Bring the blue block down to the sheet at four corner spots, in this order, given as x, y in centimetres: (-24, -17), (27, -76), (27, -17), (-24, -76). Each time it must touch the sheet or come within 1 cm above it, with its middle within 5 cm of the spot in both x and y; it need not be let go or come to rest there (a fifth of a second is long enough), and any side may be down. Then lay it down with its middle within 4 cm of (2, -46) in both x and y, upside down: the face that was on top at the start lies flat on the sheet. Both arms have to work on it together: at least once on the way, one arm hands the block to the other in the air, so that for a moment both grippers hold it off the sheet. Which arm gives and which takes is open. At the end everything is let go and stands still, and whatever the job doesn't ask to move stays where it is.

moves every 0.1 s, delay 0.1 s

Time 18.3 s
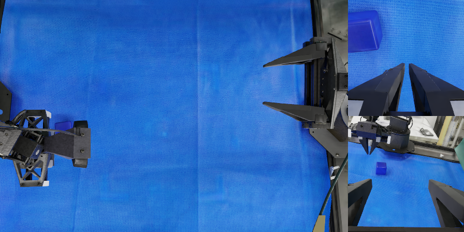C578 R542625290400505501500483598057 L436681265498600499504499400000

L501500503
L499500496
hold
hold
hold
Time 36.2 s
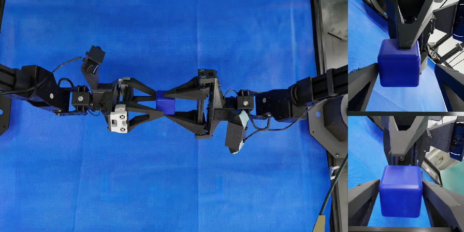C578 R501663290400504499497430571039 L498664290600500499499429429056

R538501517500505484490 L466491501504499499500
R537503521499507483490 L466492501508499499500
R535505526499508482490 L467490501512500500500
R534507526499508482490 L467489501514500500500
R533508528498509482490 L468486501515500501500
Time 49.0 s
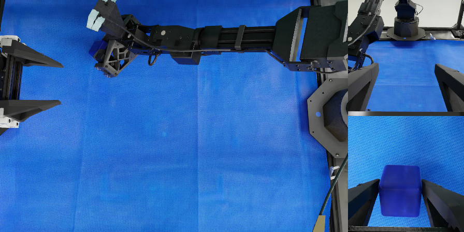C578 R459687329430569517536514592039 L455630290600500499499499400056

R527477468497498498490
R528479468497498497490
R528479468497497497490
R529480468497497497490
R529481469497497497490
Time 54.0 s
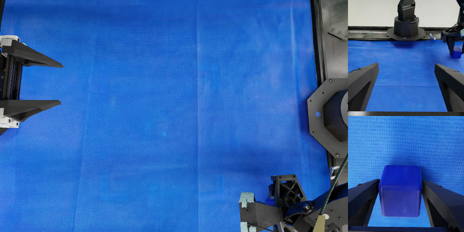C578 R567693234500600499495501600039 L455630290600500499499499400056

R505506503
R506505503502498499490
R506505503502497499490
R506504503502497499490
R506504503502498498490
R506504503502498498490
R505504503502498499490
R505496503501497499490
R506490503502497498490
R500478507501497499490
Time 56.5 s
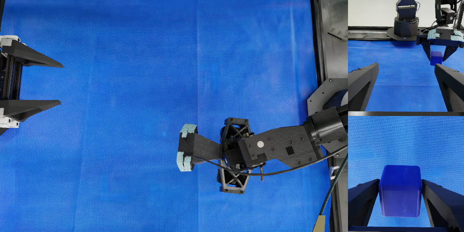C578 R536682264501600500511500599040 L455630290600500499499499400056

R466496526500501500490
R466496527
R467495527
R467495528
R467495527
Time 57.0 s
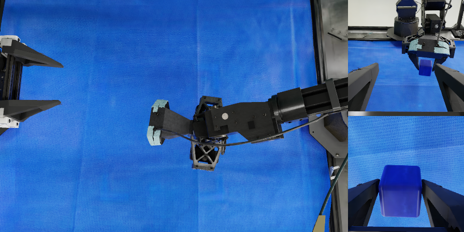C578 R522682275502600500514500599040 L455630290600500499499499400056

R466495528
R466495528
R467496527500497502490
R467498527500497502490
R467500527500497502490
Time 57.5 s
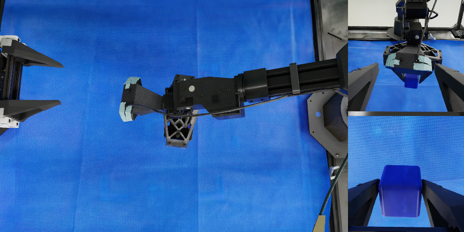C578 R509684286503600500513500599040 L455630290600500499499499400056

R478498518
R481501515500497502490
R482505512500496501490
R482507513500496501490
R488501510500497502490
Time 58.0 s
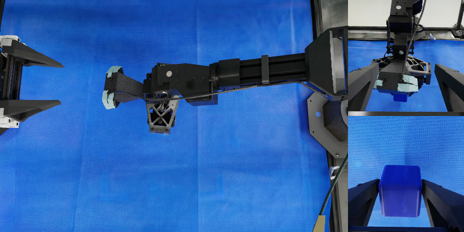C578 R500688294503600500510500600040 L455630290600500499499499400056

R492501506500498502490
R494502503500498502490
R494503502500497502490
R495501502500497503490
R495501501500498503490
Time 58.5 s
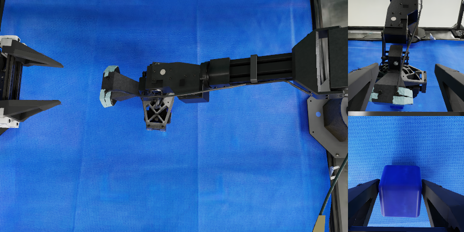C578 R498693296503600500508500600039 L455630290600500499499499400056

R496501501
R499503501
R500503501
hold
hold
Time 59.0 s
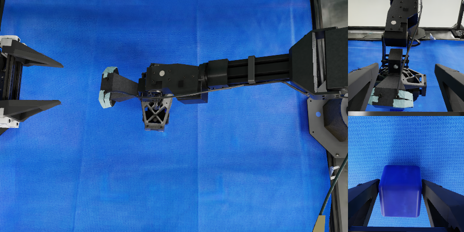C578 R497695296501600500508500600040 L455630290600500499499499400056

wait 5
R502501501
R501500501500498499517
R501500501500498499517
R501500501500498500515
R499495501
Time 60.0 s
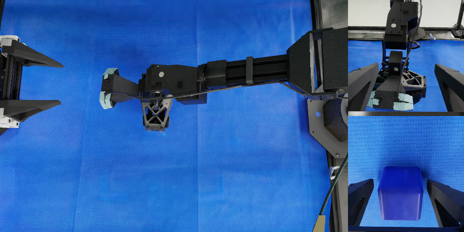C578 R498696296502600500507500600054 L455630290600500499499499400056

R499494501
R499494501
R500495501
R500485501
R499474501
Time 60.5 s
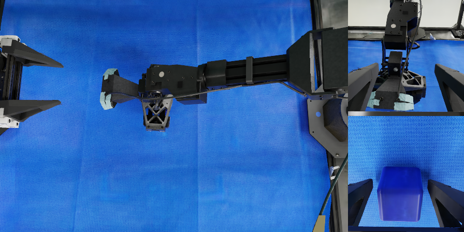C578 R498696296502600500506500600055 L455630290600500499499499400056

R498463500
R496456500
R495455500
R495457500
R495471500
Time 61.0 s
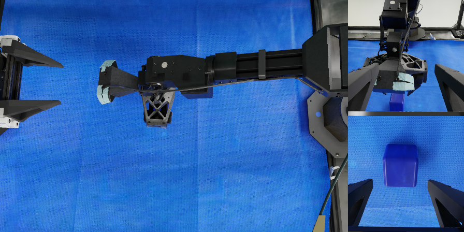C578 R499683296503600500506500600055 L455630290600500499499499400056

R495482500
R496490500
R495492500
R495492500
R495492500
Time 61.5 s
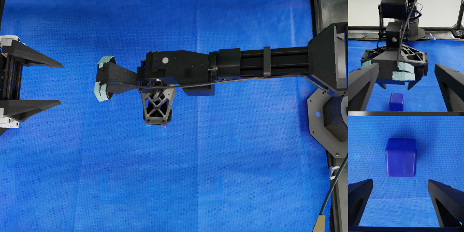C578 R498679296503600500506500600055 L455630290600500499499499400056

R496494500
R498496500
hold
hold
hold
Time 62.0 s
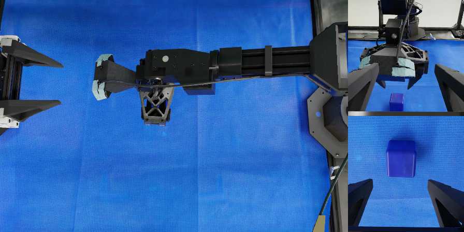C578 R497677296501600500506500600055 L455630290600500499499499400056

hold
hold
hold
hold
hold
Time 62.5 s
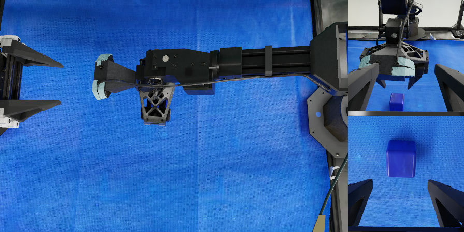C578 R497677296501600500506500600055 L455630290600500499499499400056

hold
hold
hold
hold
hold
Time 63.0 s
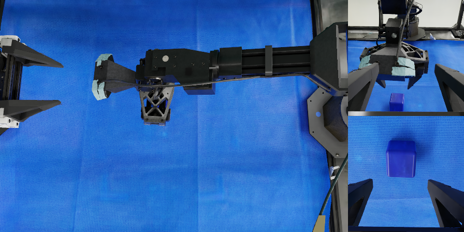C578 R497677296501600500506500600055 L455630290600500499499499400056

done
